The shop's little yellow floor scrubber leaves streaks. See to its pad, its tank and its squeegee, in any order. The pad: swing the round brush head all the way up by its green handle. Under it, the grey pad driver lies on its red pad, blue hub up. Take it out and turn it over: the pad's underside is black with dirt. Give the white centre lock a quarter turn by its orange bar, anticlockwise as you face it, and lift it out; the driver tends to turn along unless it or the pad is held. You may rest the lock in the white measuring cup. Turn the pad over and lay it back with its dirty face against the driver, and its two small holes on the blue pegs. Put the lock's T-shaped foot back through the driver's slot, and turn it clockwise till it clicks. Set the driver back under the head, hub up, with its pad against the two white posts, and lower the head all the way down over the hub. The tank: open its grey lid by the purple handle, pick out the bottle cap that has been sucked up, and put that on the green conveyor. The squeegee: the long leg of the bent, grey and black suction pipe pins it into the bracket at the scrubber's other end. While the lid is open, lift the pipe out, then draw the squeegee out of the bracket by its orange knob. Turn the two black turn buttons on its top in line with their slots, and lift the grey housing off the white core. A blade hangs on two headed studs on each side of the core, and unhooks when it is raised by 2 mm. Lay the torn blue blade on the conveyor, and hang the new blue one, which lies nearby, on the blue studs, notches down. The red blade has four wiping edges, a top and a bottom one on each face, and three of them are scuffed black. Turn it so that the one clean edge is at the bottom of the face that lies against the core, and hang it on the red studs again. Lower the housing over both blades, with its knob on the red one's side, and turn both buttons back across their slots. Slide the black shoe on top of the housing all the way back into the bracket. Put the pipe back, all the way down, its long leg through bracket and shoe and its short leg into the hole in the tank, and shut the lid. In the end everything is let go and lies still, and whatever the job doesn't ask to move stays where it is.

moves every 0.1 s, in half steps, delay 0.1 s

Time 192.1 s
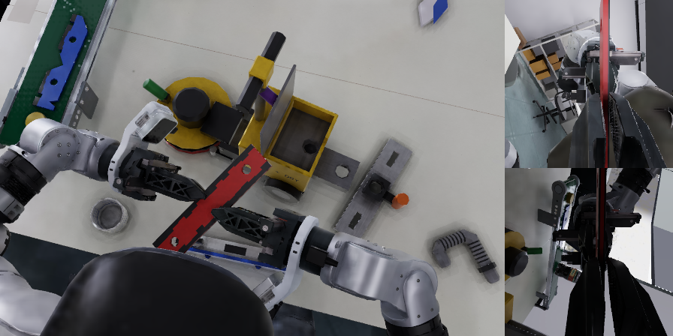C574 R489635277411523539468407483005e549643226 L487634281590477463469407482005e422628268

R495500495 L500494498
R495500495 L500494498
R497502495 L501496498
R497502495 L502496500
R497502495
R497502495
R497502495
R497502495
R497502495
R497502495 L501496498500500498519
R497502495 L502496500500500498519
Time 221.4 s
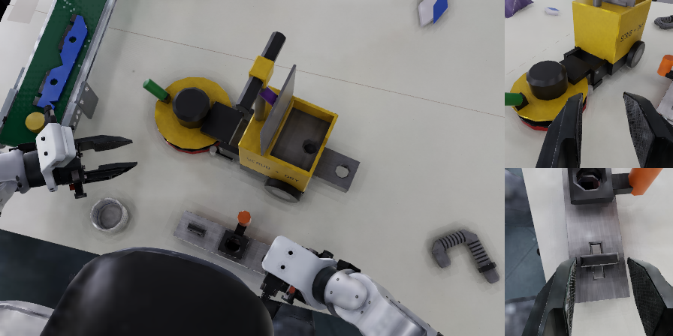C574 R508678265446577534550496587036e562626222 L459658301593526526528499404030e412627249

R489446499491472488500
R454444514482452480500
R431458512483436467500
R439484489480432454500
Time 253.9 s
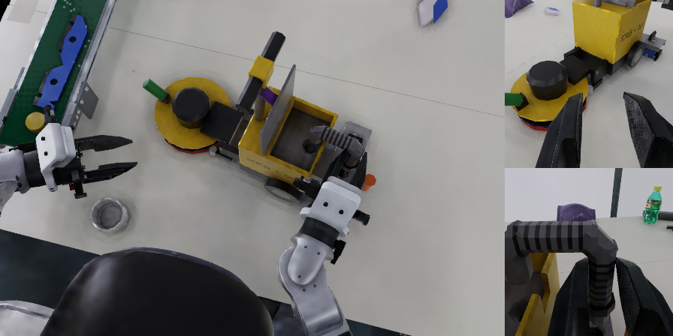C574 R537652302546499589589499454018e533650217 L459658301593526526528499404030e412627249

R496492501
R498496500
hold
hold
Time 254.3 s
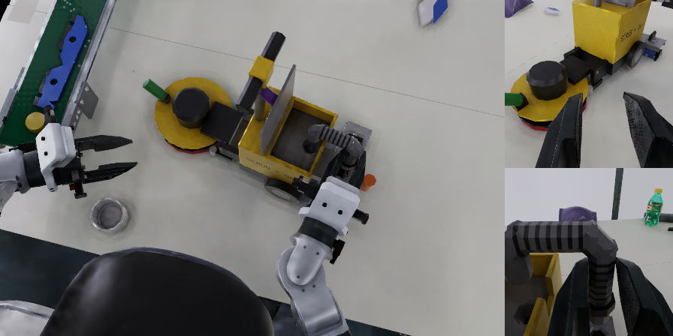C574 R536651302546498589589500454018e533650217 L459658301593526526528499404030e412627249

hold
R502508501497496505490
R505518503494492510490
R504526501494492510490
R508526498495498505490
R508528498
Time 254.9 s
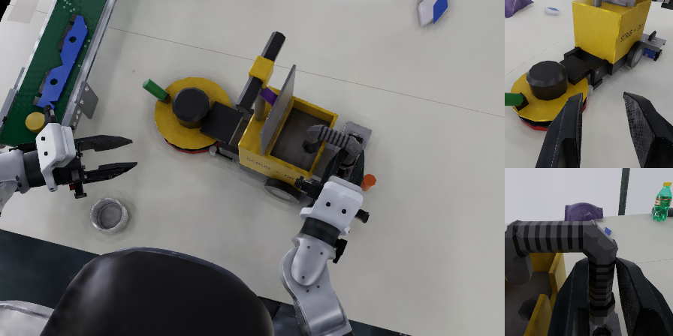C574 R536653303542500591591503458018e533650216 L459658301593526526528499404030e412627249

R508528498
R508526498
R505524497
R505520497
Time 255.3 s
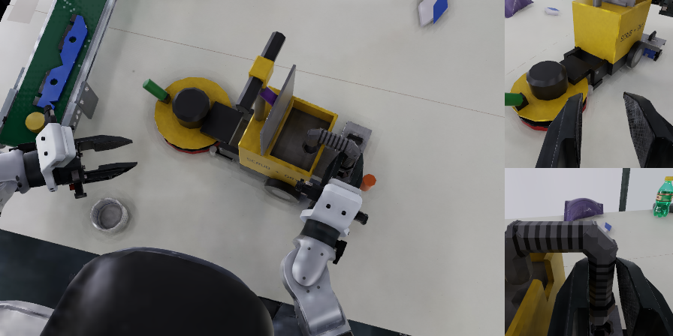C574 R536656303542501591591503458018e533650216 L459658301593526526528499404030e412627249

R505514497
R503510497
R504508499
R504508499
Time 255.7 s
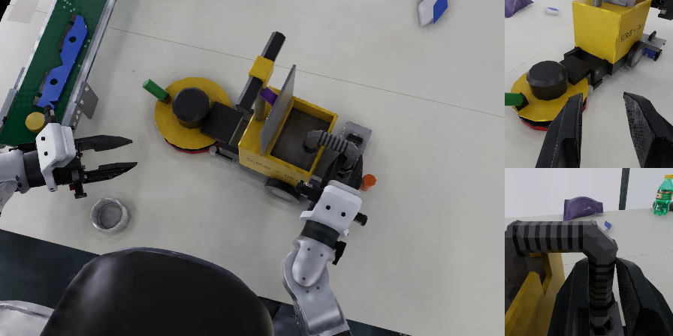C574 R536657302542501591591503458018e532650216 L459658301593526526528499404030e412627249

R503508497
R504504499
R504502499
hold
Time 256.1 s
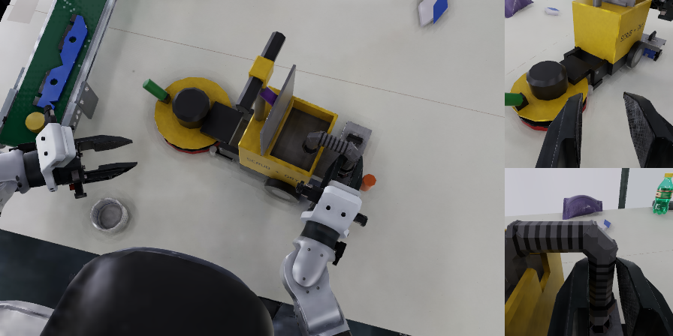C574 R537658302542502591590503457018e532650216 L459658301593526526528499404030e412627249

hold
hold
R500508500498498500490
R500516500
R500522500
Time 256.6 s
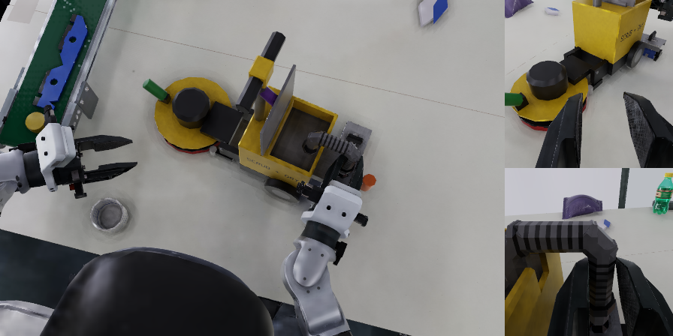C574 R537659302542502591591502458018e532650216 L459658301593526526528499404030e412627249

R502522500
R500512500
R500512502
R500514502502498500490
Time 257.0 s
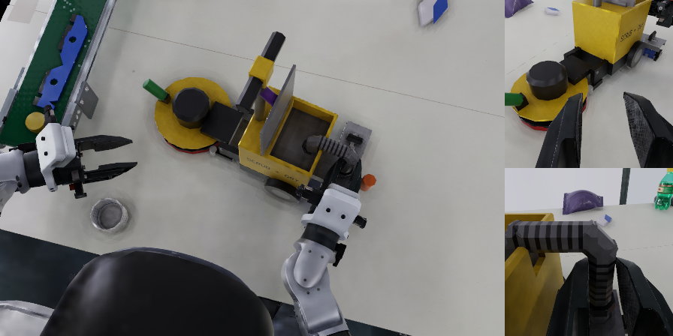C574 R537662302542503591591503458018e532650217 L459658301593526526528499404030e412627249

R500514502
R500514502
R500520500496502499490
R499524496491502498490
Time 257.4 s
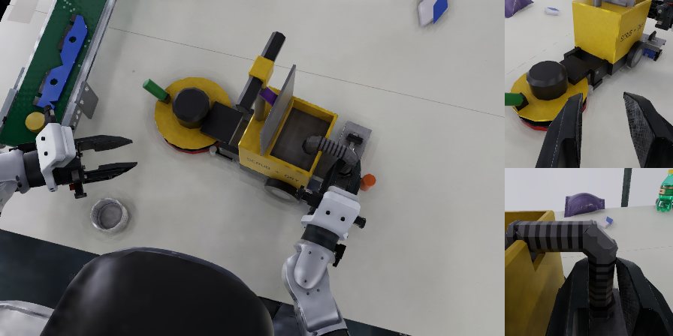C574 R537663302541499591591504459018e531651217 L459658301593526526528499404030e412627249

R499522496491500498490
R500520498491500498490
R500512498
R500512498
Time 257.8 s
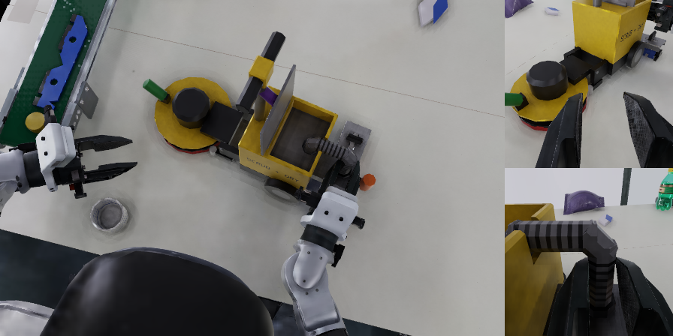C574 R537664302541501591591503459018e531651217 L459658301593526526528499404030e412627249

R500512498
R500512498
R500512498
R500512498
R500512498494500500514
R500512498494500500512
R500506498496500501508
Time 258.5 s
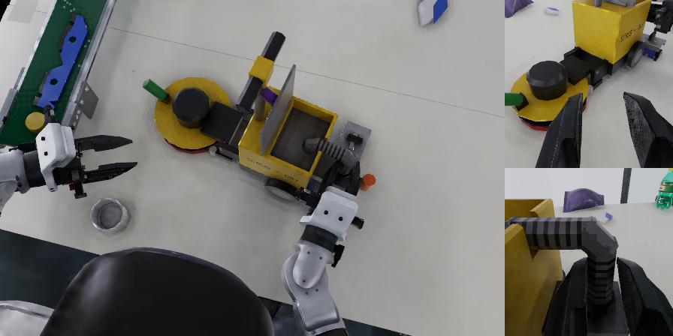C574 R537666302541503591591501459024e531651217 L459658301593526526528499404030e412627249

R498494500
R498494500
R498494500
R488494478
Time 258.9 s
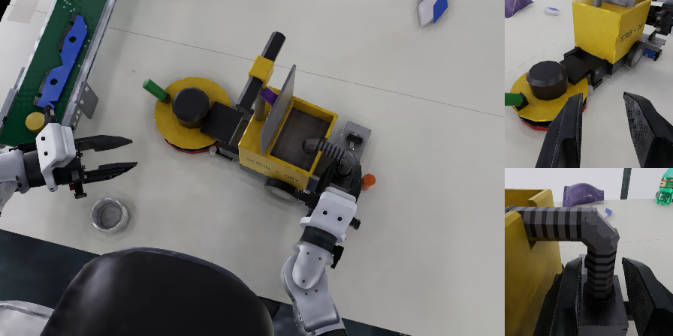C574 R537666302541504591591501459028e531650216 L459658301593526526528499404030e412627249

R480494456
R475478451494486493500
R474460463488472486500
R475440484474452478500
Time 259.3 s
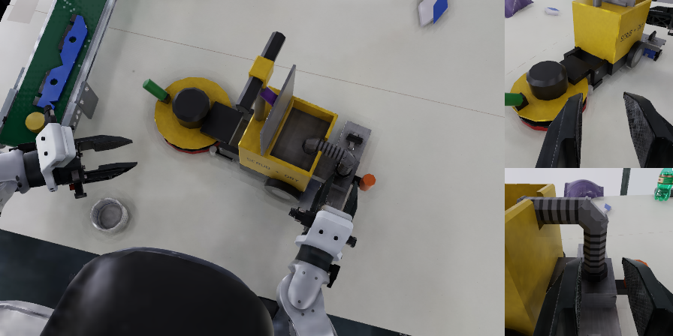C574 R534664294536507593593496464028e535647210 L459658301593526526528499404030e412627249

R470428497463438478500
R471418509455430478500
R470416518452428481500
R466418527450426482500
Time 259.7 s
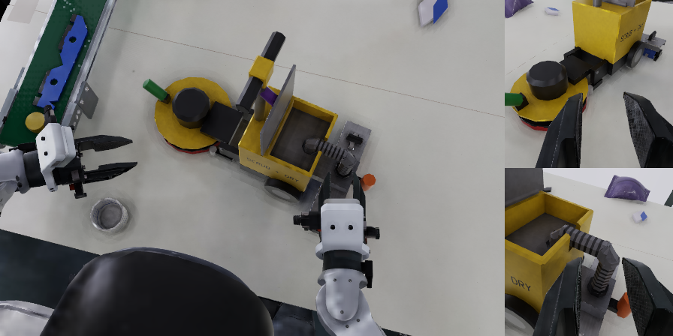C574 R529651296499526596598479507028e551637213 L459658301593526526528499404030e412627249

R468426527446426483500
R464436530440430484500
R469444533436436483500
R462456539433440480496
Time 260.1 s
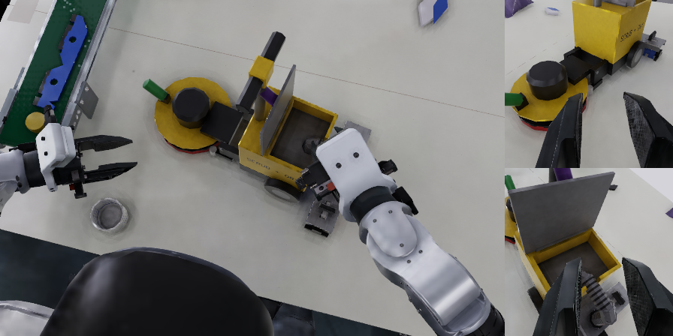C574 R520634303462553576578475557028e561620237 L459658301593526526528499404030e412627249

R459466541430444479500
R462478547440456474500
R471490547447466472500
R488494534469482485500
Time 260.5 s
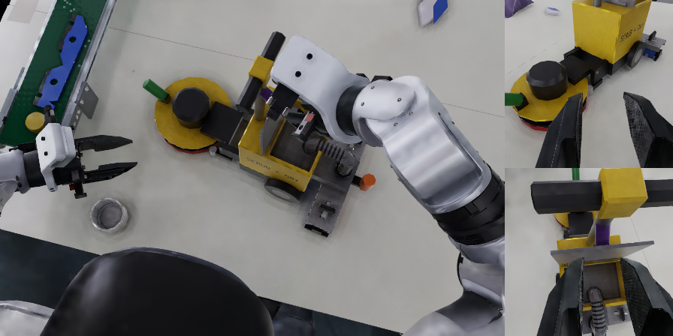C574 R508628309452581534548492587025e554600258 L459658301593526526528499404030e412627249

R508492525488498495500
R518490514500508502500
R507480513505506503500
R505478511507504502500
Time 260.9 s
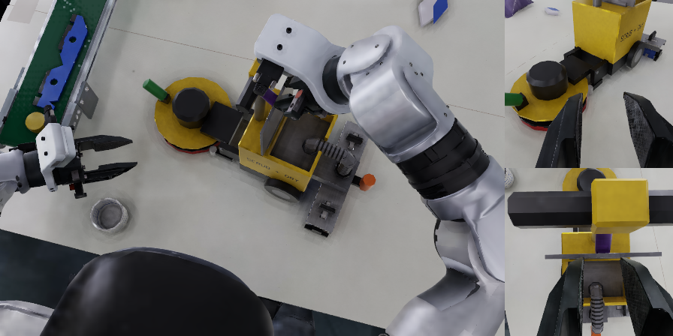C574 R509630310455585526546497589025e549595262 L459658301593526526528499404030e412627249

R505476511507504502500
R502480510505504503500
R502484508
R501490504
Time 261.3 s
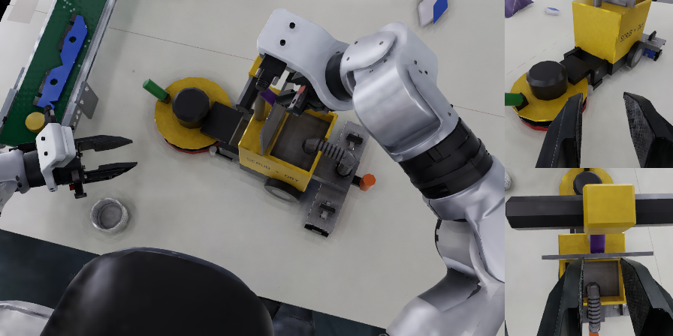C574 R510628311454584529548496588025e549595262 L459658301593526526528499404030e412627249

R499496502
R500498500
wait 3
R492516502502498501500
R486528503
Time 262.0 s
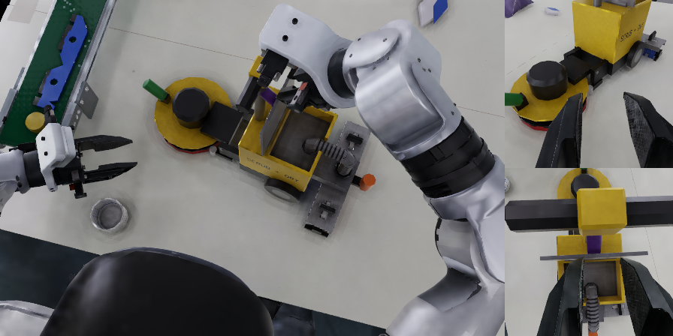C574 R510628312454584530548496587025e549596262 L459658301593526526528499404030e412627249

R483534504503496503500
R480528503
R485524504
R484520502
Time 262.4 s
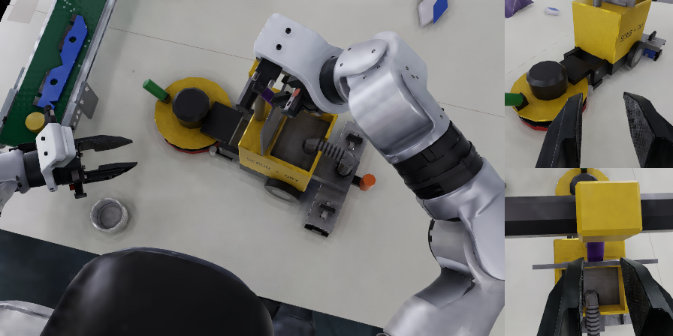C574 R508633312453583530548495588025e549598263 L459658301593526526528499404030e412627249

R488516503
R488516503
R489516505
R489518505
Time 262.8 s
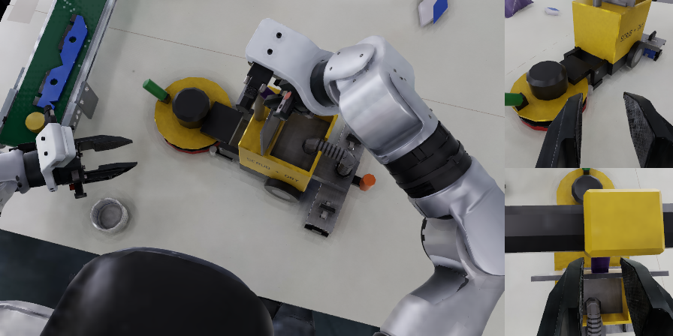C574 R505635313453583530547495588025e548600264 L459658301593526526528499404030e412627249

R493514504
R497510503
R500508500
R500508500500500500484
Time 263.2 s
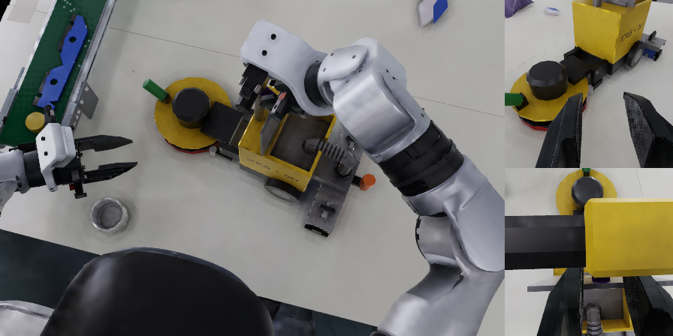C574 R505636314453583530547495588025e547601264 L459658301593526526528499404030e412627249

R500506500500500500484
R500506500500500500491
R500506498500500500495
R500506498500500500495
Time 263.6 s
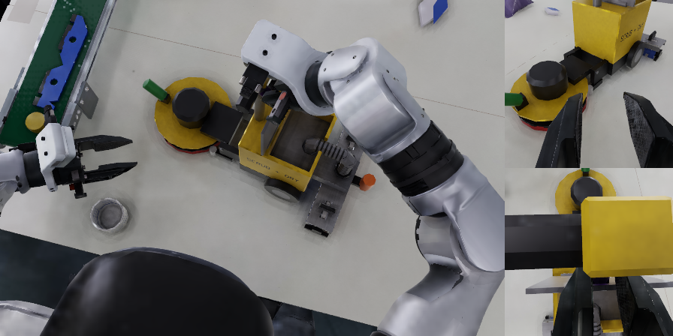C574 R505636314452582530547495588014e547601264 L459658301593526526528499404030e412627249

R500506498500498500495
R500506500500500498504
R500506500
R500506500
R500504500
R500504500
R500506498
R500506500
R500506498
R518504491506502509500
R537502482511506520500
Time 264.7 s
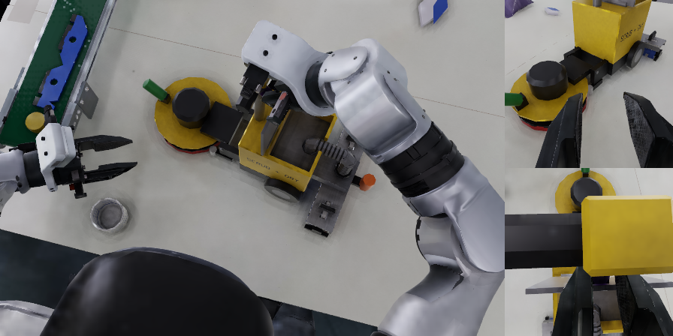C574 R505636314451581532547494588014e550603262 L459658301593526526528499404030e412627249

R549506475513510528500
R555508473513514528500
R551514474511516528500
R547520475510516530500
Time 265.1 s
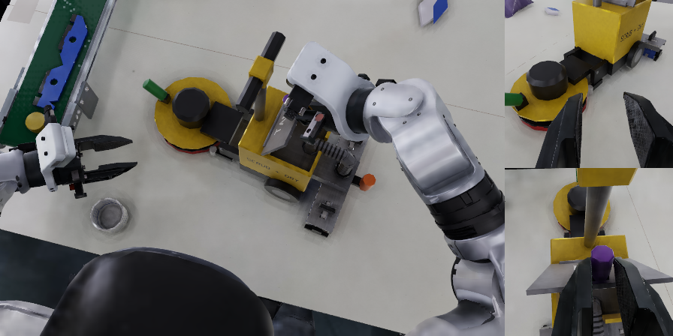C574 R514638309440568542554495584015e559610251 L459658301593526526528499404030e412627249

R544524478508518533500
R541526481507520535500
R533532483502522541500
R531536484499522544500
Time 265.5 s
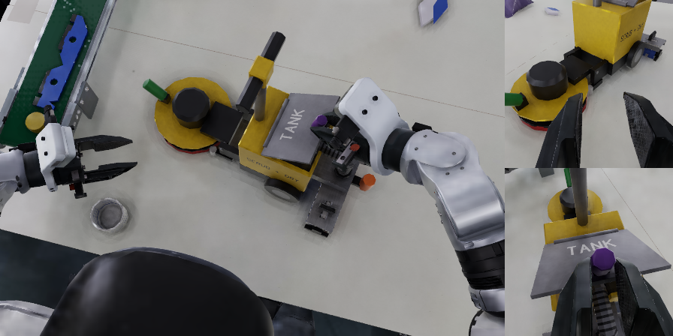C574 R521643306434555551563503577015e563617240 L459658301593526526528499404030e412627249

R526538487494524549490
R522540488488524551490
R516540492483524548504
R513536493480520544500
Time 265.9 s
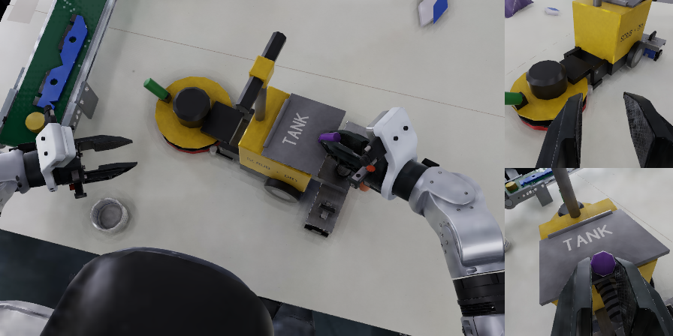C574 R525651304429535561570528566015e562626232 L459658301593526526528499404030e412627249

R509524496487512528500
R505510497491506515500
R503510495493504506490
R502508493493502504490
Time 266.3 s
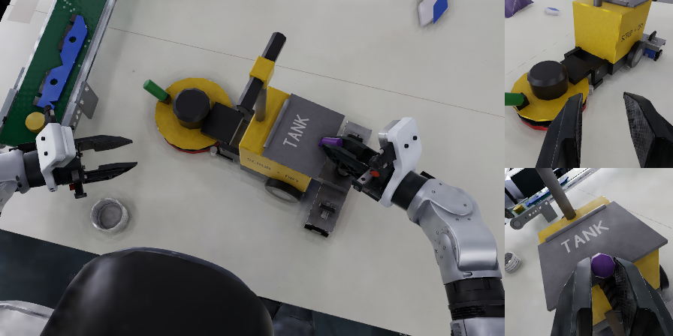C574 R526653304428529563569538562015e561629231 L459658301593526526528499404030e412627249

R503510495494502501504
R502510493494502501500
R502510493494502501500
R503508495494502501490
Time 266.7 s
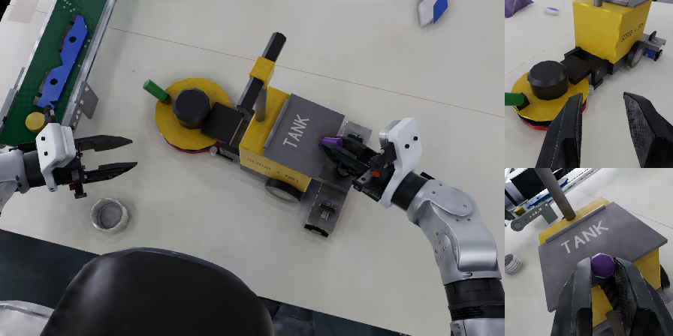C574 R526653304428528563569539561015e561629231 L459658301593526526528499404030e412627249

R503508495
R503508495496500499504
R503508495
R501508496
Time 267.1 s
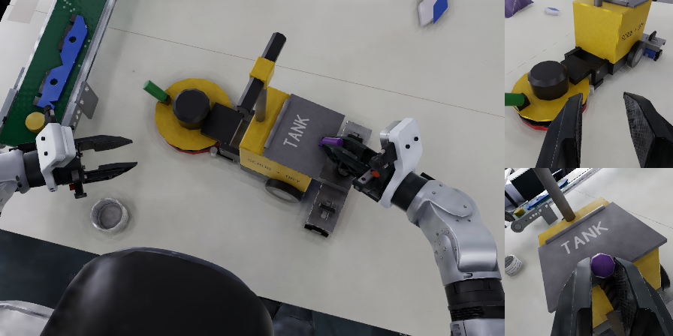C574 R526653304428528563569539561015e561629230 L459658301593526526528499404030e412627249

R501508496496500499514
R503508495496500499509
R503508497496500499505
R501508498
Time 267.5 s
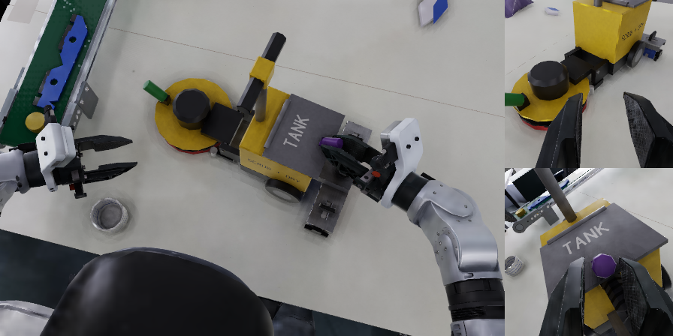C574 R526652304428528563568540561024e561629230 L459658301593526526528499404030e412627249

R501508496
R499508496
R515498486498508499500
R528490474498514499500
R540480463507510494500
R536464462521500493500
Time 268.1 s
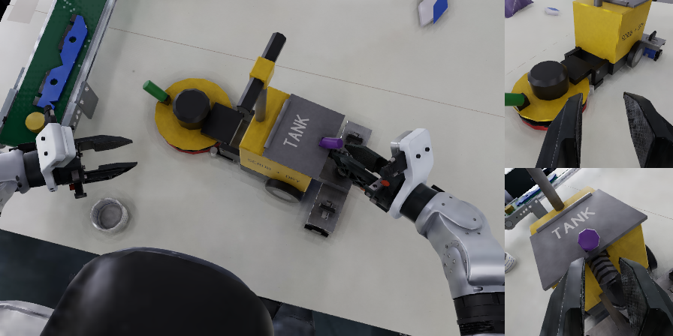C574 R531655300433533567574540554023e562627226 L459658301593526526528499404030e412627249

R550476460538486480500
R565490463553476466500
R564514469555476463500
R553530474549478467500
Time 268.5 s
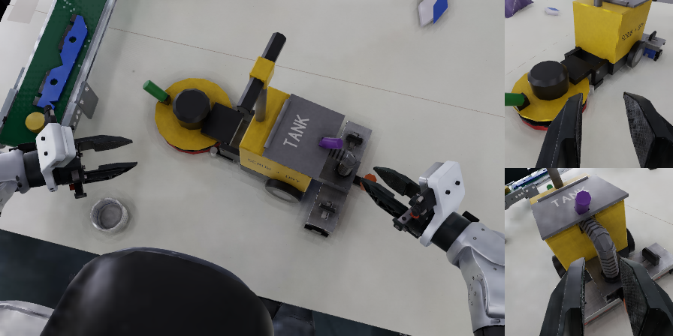C574 R541656292434531568575522563023e562626219 L459658301593526526528499404030e412627249

R527518485534484479500
R511502493517490487500
R498486500511492495500
R495484503510494498500
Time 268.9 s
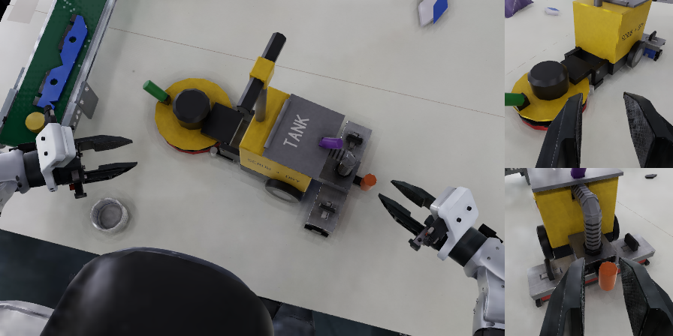C574 R547661289433529568572505569023e560630220 L459658301593526526528499404030e412627249

R495484503510494498500
R493484504508494500500
R493486504506496500500
R497490503
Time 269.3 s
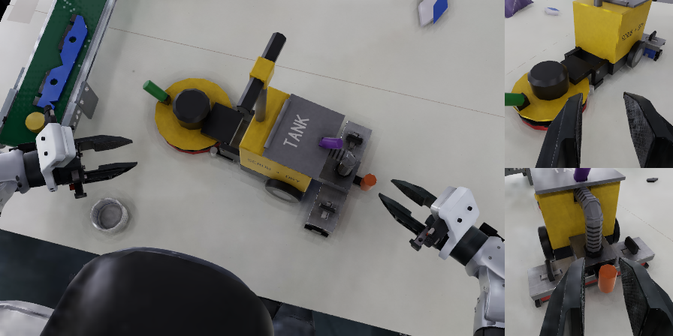C574 R547659290432528567571502571023e560630220 L459658301593526526528499404030e412627249

R496496501
hold
hold
hold
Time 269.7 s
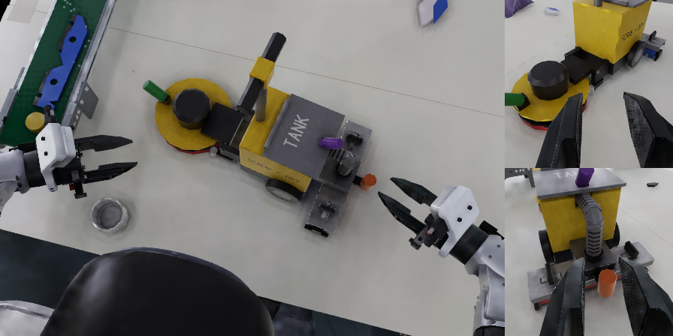C574 R546659290431527567570501571023e560630220 L459658301593526526528499404030e412627249

hold
hold
hold
hold
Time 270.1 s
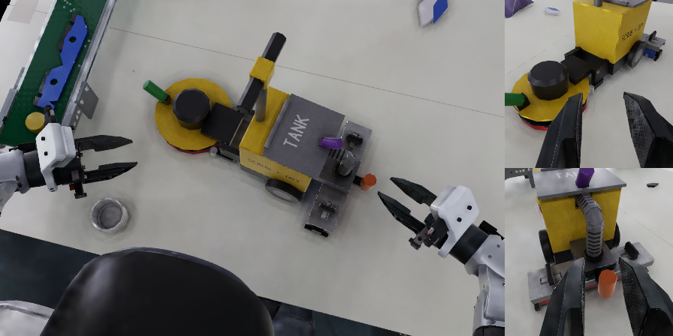C574 R546659290431527567570501571023e560630220 L459658301593526526528499404030e412627249

hold
hold
hold
hold
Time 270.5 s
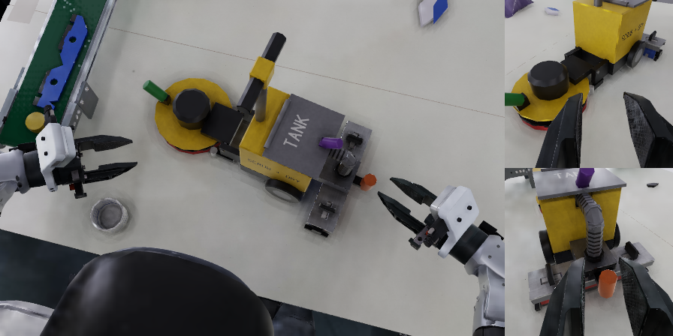C574 R546659290431527567570501571023e560630220 L459658301593526526528499404030e412627249

hold
hold
hold
hold
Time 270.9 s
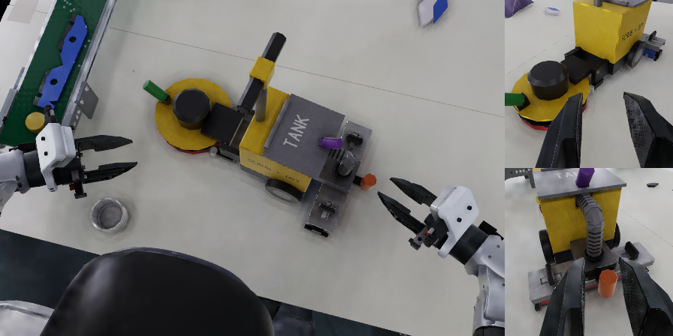C574 R546659290431527567570501571023e560630220 L459658301593526526528499404030e412627249

done
